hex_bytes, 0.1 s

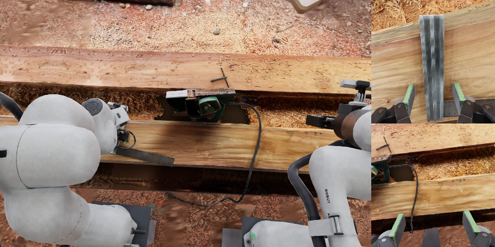R 421 716 281, 6 88 46, 99 -1 -11, 85. L -283 1097 337, -1 100 0, 98 0 -21, 60. Camera 1112, 1 94 35, 100 -1 0

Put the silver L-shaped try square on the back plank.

80080080080080080000B8008008008008008004D7
